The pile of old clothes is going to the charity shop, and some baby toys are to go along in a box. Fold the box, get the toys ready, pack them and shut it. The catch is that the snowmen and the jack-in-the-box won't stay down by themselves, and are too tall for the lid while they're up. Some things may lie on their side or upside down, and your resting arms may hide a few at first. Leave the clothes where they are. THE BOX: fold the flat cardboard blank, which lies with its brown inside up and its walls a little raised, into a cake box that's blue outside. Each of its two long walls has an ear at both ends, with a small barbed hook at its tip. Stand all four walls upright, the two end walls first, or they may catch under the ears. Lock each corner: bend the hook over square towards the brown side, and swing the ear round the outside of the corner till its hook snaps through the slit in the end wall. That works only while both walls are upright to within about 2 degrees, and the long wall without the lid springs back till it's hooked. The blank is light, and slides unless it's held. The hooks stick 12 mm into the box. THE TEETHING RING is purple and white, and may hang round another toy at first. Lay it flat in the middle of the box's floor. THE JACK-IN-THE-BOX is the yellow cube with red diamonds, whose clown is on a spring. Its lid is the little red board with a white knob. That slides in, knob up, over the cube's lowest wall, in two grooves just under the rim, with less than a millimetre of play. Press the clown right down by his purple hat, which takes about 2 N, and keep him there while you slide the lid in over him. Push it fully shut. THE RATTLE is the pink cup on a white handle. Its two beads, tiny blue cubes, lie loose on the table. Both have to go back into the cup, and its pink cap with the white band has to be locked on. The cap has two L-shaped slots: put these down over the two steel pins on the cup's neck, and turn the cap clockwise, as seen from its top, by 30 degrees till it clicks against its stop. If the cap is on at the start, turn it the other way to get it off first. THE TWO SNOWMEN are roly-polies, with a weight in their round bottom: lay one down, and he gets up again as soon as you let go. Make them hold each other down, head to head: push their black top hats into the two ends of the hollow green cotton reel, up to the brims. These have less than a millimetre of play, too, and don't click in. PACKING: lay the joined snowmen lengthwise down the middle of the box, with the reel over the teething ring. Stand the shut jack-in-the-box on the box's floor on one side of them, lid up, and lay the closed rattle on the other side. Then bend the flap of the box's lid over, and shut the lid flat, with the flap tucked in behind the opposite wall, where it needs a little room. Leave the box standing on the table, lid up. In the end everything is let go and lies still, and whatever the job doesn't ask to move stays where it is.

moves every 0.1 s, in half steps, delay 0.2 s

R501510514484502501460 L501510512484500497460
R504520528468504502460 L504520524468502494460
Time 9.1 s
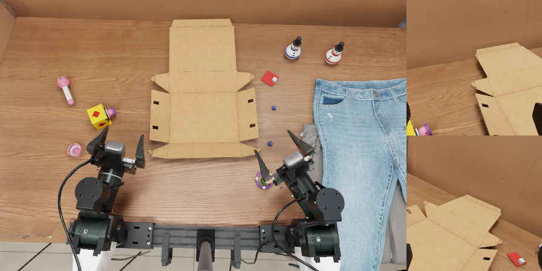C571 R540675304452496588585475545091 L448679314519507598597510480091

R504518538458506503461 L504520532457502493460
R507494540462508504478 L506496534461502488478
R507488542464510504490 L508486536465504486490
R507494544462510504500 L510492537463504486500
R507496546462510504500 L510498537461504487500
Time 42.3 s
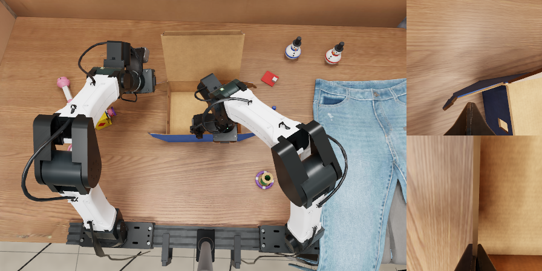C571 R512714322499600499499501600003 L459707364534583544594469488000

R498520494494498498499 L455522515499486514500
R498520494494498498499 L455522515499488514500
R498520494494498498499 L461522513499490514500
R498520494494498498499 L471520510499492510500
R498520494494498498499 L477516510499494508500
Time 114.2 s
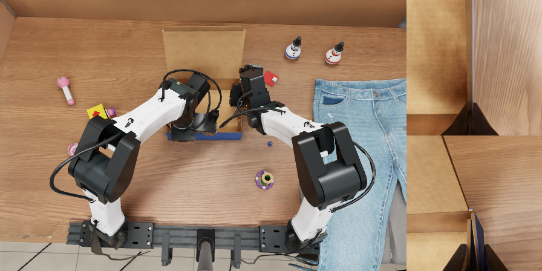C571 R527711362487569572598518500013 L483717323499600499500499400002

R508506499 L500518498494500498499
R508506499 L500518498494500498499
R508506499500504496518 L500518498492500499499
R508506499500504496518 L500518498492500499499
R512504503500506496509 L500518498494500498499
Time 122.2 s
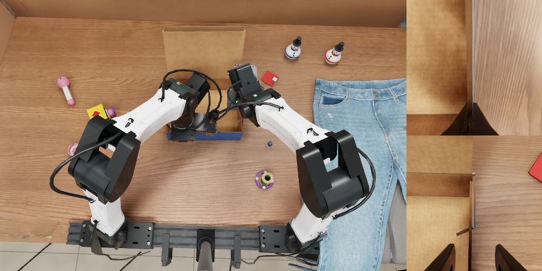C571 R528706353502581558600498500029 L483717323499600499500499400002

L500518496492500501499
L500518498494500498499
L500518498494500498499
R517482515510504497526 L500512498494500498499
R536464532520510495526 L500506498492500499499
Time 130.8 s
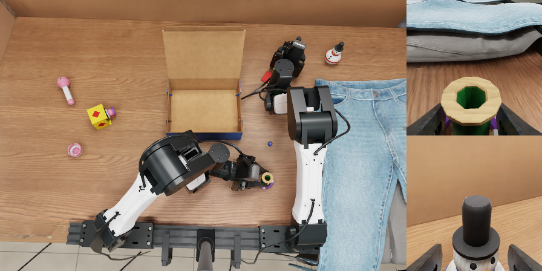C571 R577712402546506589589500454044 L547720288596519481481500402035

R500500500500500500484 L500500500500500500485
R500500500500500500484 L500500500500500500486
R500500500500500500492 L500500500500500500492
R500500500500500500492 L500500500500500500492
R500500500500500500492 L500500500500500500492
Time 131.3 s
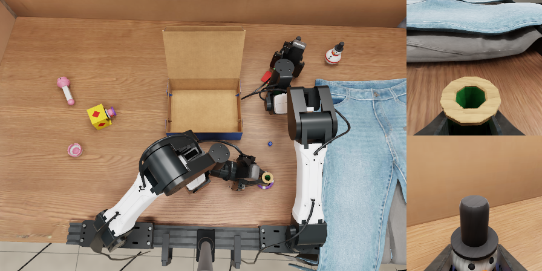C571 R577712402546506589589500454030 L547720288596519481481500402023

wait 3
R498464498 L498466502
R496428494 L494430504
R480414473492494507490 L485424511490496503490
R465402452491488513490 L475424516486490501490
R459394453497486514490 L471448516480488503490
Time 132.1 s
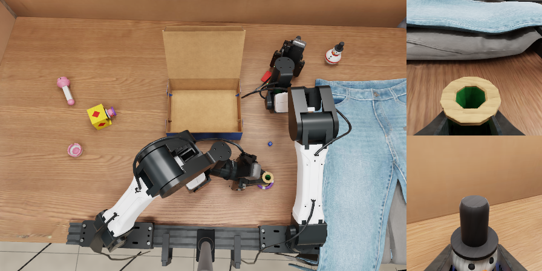C571 R577712401545511589589497455030 L547718288596522481481496402023

R451386453503484520490 L461468523474486508490
R438388448501480522490 L458472529473484510490
R432398444501480522490 L458468529472484508490
R428404443502478524490 L458464527472484506490
R428414439498478524490 L458466525470484506490
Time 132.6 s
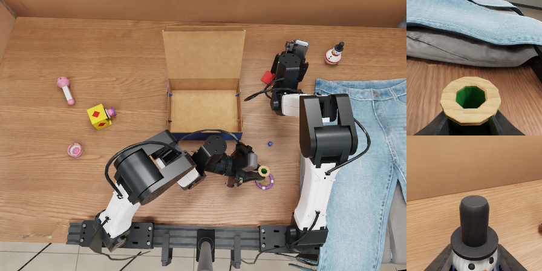C571 R571704389535532588593496464030 L541712292595526485491479403023

R436424442498480524490 L459470521472486506490
R434424442498480524490 L457468521472486506490
R432428438496480524490 L455468521470486508490
R436432440498482524490 L459466519474488506490
R432434440498482524490 L459464519474488504490
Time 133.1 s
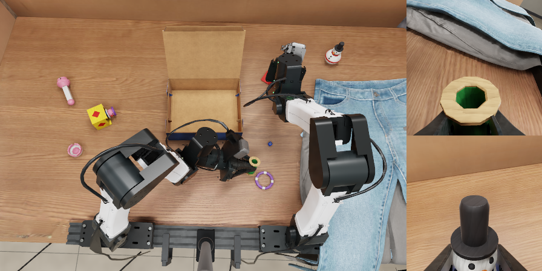C571 R561699377520549585597503476030 L534710298594533491505460409023

R432442434496480526490 L457468517472488506490
R436448438496482524490 L459470515474488504490
R434450438496482524490 L459466517476488504490
R432454434492480525490 L457466517472488504490
R438458438493482522490 L461466517476490504490
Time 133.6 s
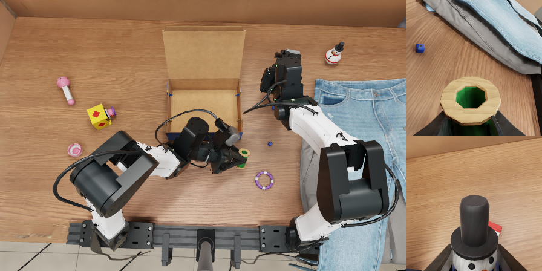C571 R552695366505560580598511485030 L528709303592538495518446418023

R434458436494480524490 L465460520478488501490
R431462430490480525490 L467456524478488501490
R436466434490482525490 L474450528482488497490
R434464434492482525490 L474448530482488497490
R433466430490480527490 L470450530478488499490
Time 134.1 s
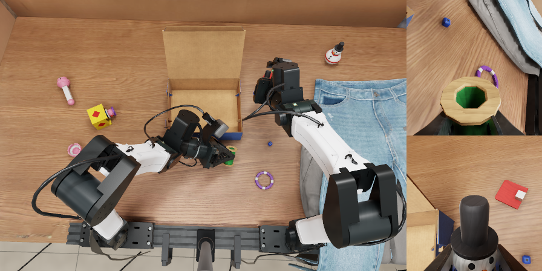C571 R541693352488572568597522495030 L518709306588548496534431436023

R438468436490482525490 L472452528482490499490
R435470432488480525490 L472448532484488497490
R431474428486480527490 L470448530482488499490
R436468434490480525490 L474450528484488497490
R434468434490480527490 L474448530486488497490
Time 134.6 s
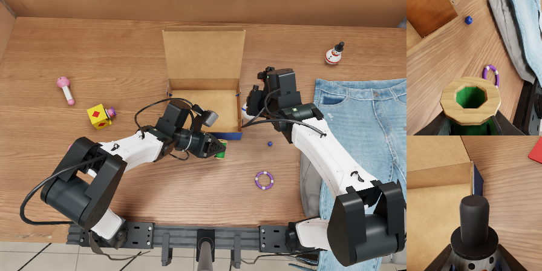C571 R532693340474579556595531500030 L512708310584554495545424453023

R431474426486480527490 L470450530482488499490
R435476432486482525490 L472450530484488499490
R435480428484480527490 L472450534486488497490
R435484424484480527490 L470454530482488499490
R437484426484480527490 L472460528482488499490
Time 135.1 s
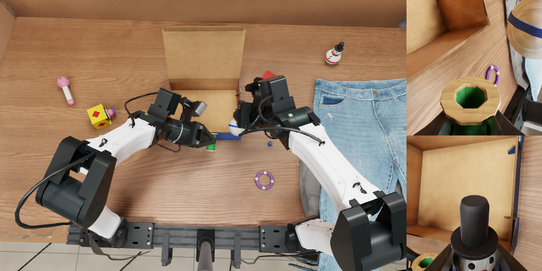C571 R521693327458582539590543507030 L504704315580559493556421474023

R437490418482480527490 L472464530482488499490
R436496416478480528490 L470470530476486502490
R441498418480480525490 L470476528478486501490
R440502416478480526490 L483480521488492499490
R438506414476480526490 L493484512496496496490
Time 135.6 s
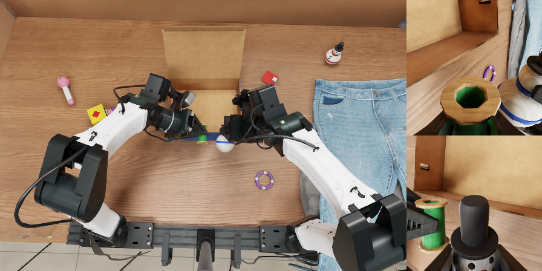C571 R512694317446581524584553511030 L498700319577563490562422491023

R440508416478480526490 L499486508
R443508424478482526490 L498488506
R451510431477484524490 L498488506
R456510439477484520490 L498488506
R464512444479486517490 L498490504
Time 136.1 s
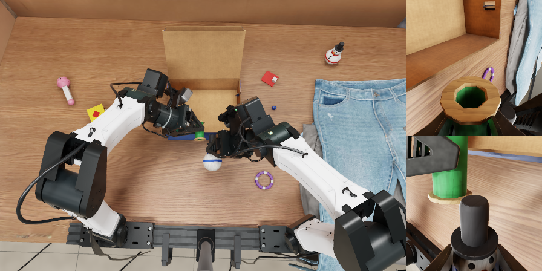C571 R502698305436576508576563513030 L497700321577563490563422495023

R471506452483490515490 L500492502
R480500469487492511490 L500494500
R485494485489494509490 L502496500
R488492495493496509490
R486482503497496510490
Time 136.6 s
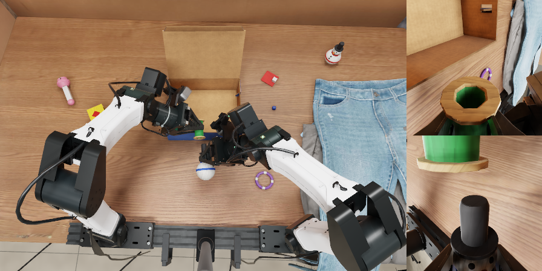C571 R498702299432573497573568510030 L497698321578562490562421496023

R483472509501496512490
R483470515503496512490
R485472513503496510490
R488474507503496510490
R488474501503496510490
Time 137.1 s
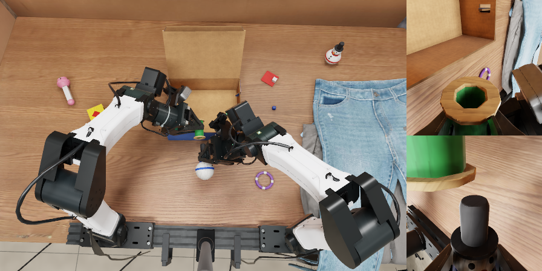C571 R497702301432573495573568509030 L497698321578561490561421496023

R488474499501496510490
R488474497501496510490
R488474499503496510490
R490478499503496508490
R494482498502498506490
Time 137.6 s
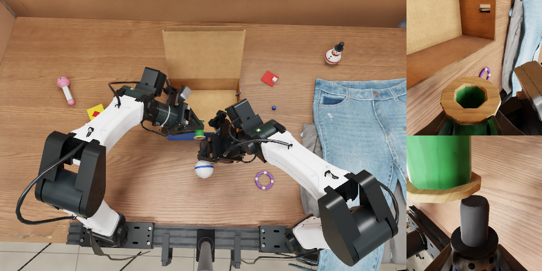C571 R497702302431572494572569510030 L497698321578561490561421496023

R496486498
R498490498
R500492500
R500494500
hold
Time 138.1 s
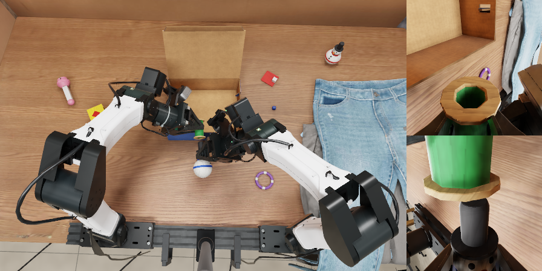C571 R496700301430571494570570510030 L497698321578561490561421496023

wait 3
R498500498
R494498498496502500490
R496496502
R497496508
R497498510
R497502508
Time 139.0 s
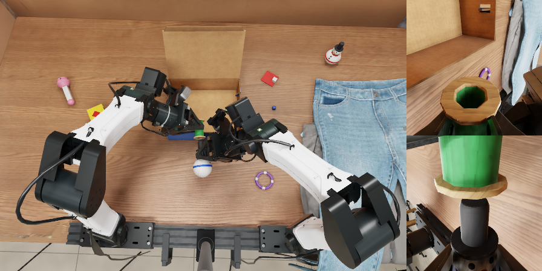C571 R496699302429570495570571511030 L497698321578561490561421496023

R498506504
R498510502
R500510502
R500510502
R500512502
R500512502
R500510502
